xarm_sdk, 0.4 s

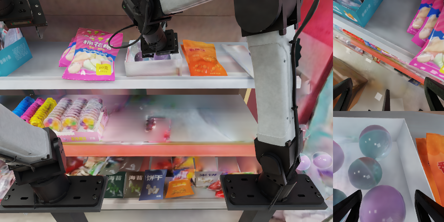R 427 2 348, 74 -19 -65, -10 -98 18, 72. L 215 338 465, 53 30 -79, 50 -87 0, 98. Camera -249 2 598, 80 -2 -60, -1 -100 1
right.set_servo_cartesian([427.1, 1.8, 348.3, 164.7, -47.7, 5.6])
right.set_gripper_position(624)
left.set_servo_cartesian([215.0, 337.9, 464.7, 179.7, -37.8, 30.0])
left.set_gripper_position(846)

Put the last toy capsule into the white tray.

right.set_servo_cartesian([415.1, 12.6, 374.4, 165.3, -58.5, -2.1])
right.set_gripper_position(627)
left.set_servo_cartesian([215.0, 337.9, 464.7, 179.8, -37.8, 29.9])
left.set_gripper_position(848)
